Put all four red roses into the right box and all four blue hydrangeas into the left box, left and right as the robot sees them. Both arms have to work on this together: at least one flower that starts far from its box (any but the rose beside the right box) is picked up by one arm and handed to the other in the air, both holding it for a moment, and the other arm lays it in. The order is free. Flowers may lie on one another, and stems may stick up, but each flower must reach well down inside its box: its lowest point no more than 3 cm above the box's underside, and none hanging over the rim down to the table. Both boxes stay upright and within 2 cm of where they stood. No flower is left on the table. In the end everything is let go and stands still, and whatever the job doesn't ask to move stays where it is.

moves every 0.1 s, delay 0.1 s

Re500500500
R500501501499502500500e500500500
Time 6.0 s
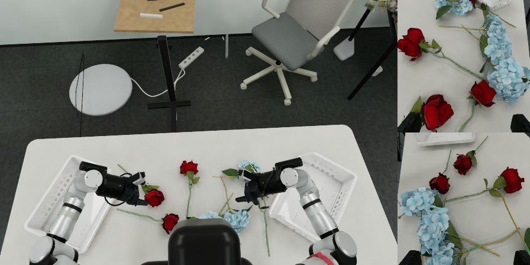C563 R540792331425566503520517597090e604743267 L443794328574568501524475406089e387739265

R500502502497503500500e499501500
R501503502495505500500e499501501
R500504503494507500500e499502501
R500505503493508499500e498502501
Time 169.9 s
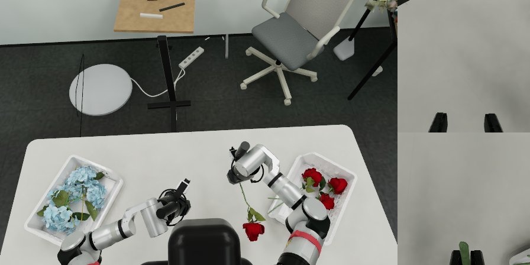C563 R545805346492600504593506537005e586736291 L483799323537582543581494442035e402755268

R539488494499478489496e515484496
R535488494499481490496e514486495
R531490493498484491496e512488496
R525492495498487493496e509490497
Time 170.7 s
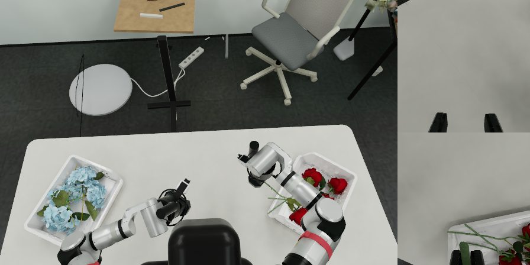C563 R566797343512599503567490573005e594727289 L483799323537582543581494442035e402755268

hold
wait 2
R503504502e499503500
R510514506501499500496e498509498
R519528510501498501496e497518495
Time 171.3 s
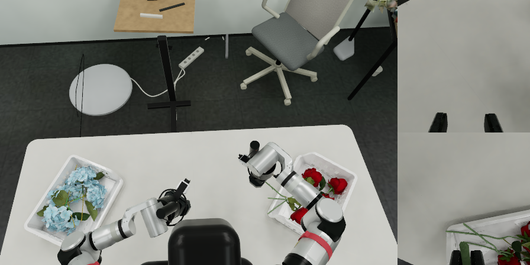C563 R567798344513599503567489574005e594728289 L483799323537582543581494442035e402755268

R530541508500498501496e496525492
R538549501499499500496e495529489
R542553491498498498496e495530486
R541552482497498498496e495527486
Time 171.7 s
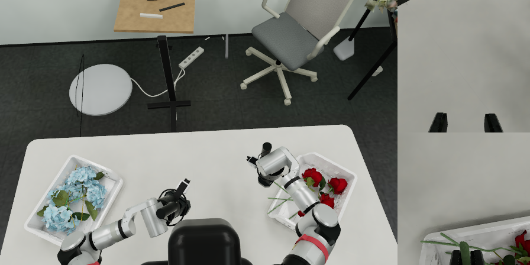C563 R581814348513599505563488577005e592737285 L483799323537582543581494442035e402755268

R534544478496499498496e496522487
R522529483497500498496e497514492
R507513492e498506497
R500503499
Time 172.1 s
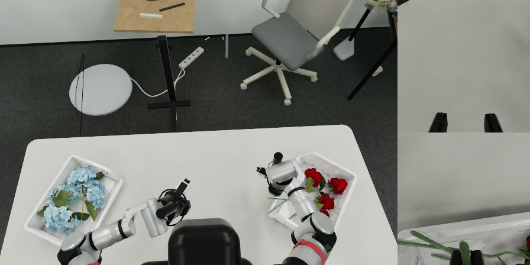C563 R594828342516599501561489578005e591745281 L483799323537582543581494442035e402755268

hold
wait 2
R499507501
R500513502
R499515501
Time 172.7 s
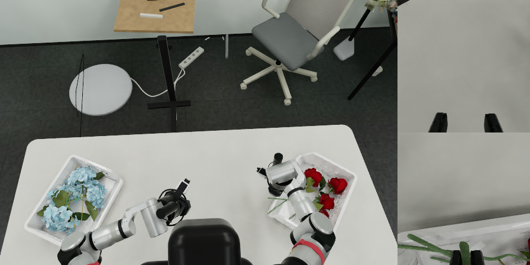C563 R594830342516599502561488578005e590745281 L483799323537582543581494442035e402755268

R498514501
R499514501
R499515501
R499511500
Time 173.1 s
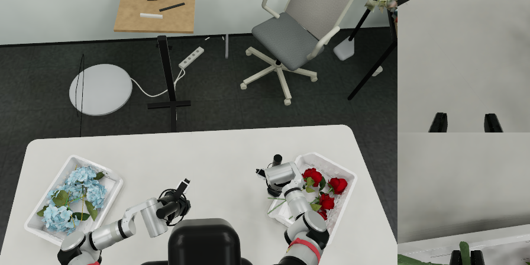C563 R594836343516599502561489578005e586747283 L483799323537582543581494442035e402755268

R498508500
R500505501
R499504500
R499502500500500500532
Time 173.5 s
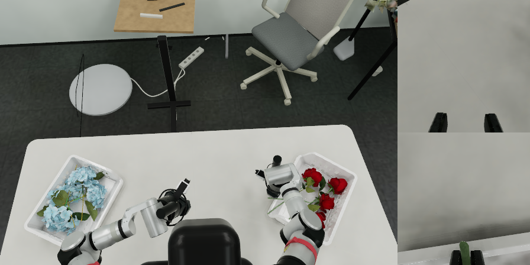C563 R594839343516599502561489578005e584748284 L483799323537582543581494442035e402755268

R500501500500500500532
R500500500500500500523
R499500500500500500505
hold
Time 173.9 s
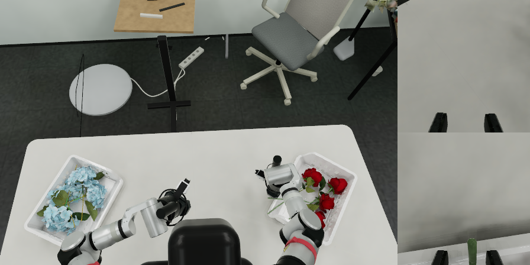C563 R594839343516599502561489578035e583748284 L483799323537582543581494442035e402755268

hold
hold
R499495499
R498489499
R501490500
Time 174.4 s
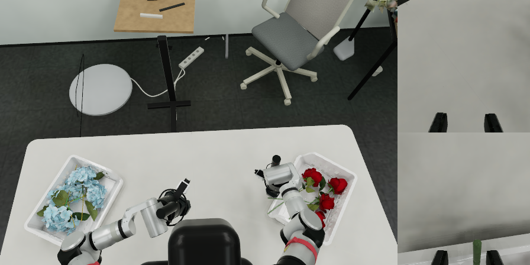C563 R592837343516599502561489578036e585748284 L483799323537582543581494442035e402755268

R502489500
R500487499
R500485500
R501487500
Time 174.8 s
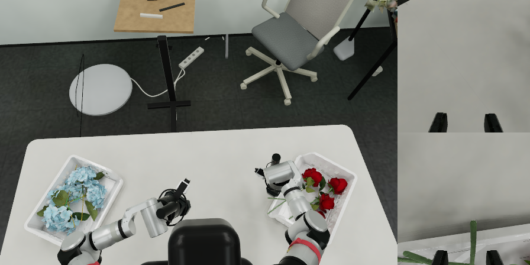C563 R592833343516599502561489578036e588746283 L483799323537582543581494442035e402755268

R502487500
R501486499
R501489500
R502495500
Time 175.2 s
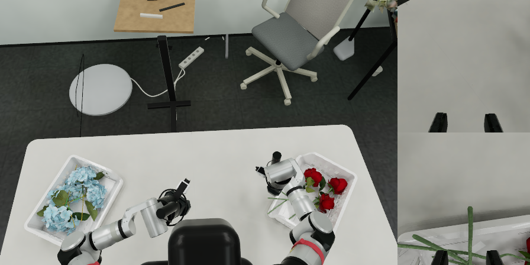C563 R592827343516599502561489578036e591745282 L483799323537582543581494442035e402755268

hold
hold
hold
hold
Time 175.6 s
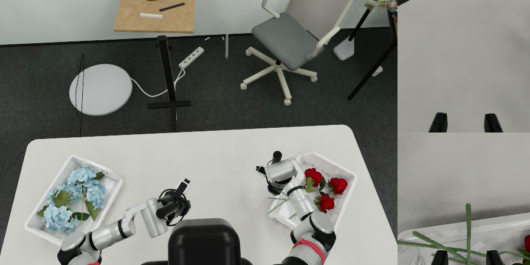C563 R593827343516599502561489578036e591744282 L483799323537582543581494442035e402755268

hold
hold
hold
hold
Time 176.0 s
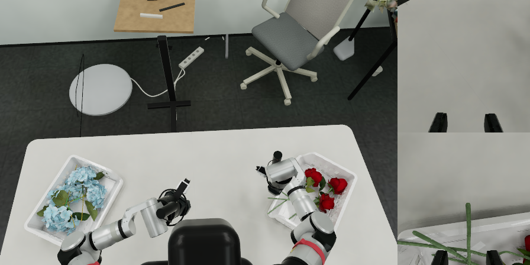C563 R593827343516599502561489578036e591744282 L483799323537582543581494442035e402755268

hold
hold
hold
hold
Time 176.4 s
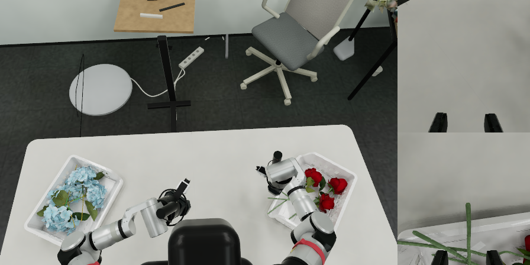C563 R593827343516599502561489578036e591744282 L483799323537582543581494442035e402755268

hold
hold
hold
hold
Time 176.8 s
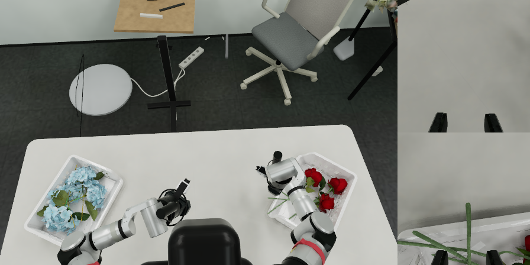C563 R593827343516599502561489578036e591744282 L483799323537582543581494442035e402755268

done
